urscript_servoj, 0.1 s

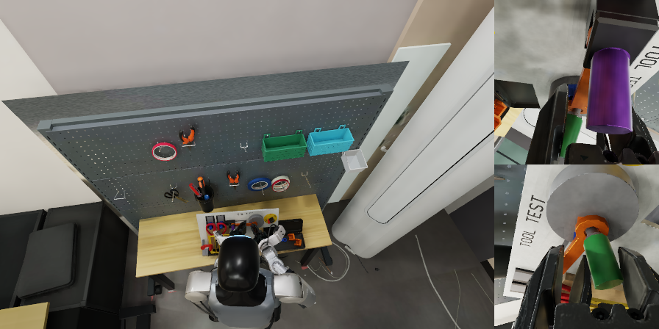R joints -7 -26 41 -24 95 -16 -33, 281 -40 191, 80 38 -46, -30 -42 -86, 41. L joints 2 0 -23 -16 -92 0 27, 297 6 187, 85 -40 -35, 38 0 93, 31. Camera -149 -17 1328, 57 2 -82, 4 -100 0
servoj([-0.1183, -0.4482, 0.7098, -0.4107, 1.6557, -0.2718, -0.5811]) # right
rq_move(128) # right
servoj([0.0333, 0.0072, -0.3953, -0.2798, -1.6049, -0.0025, 0.4783]) # left
rq_move(161) # left

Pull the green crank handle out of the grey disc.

servoj([-0.1198, -0.4522, 0.7061, -0.4107, 1.6593, -0.2708, -0.5874]) # right
rq_move(126) # right
rq_move(163) # left
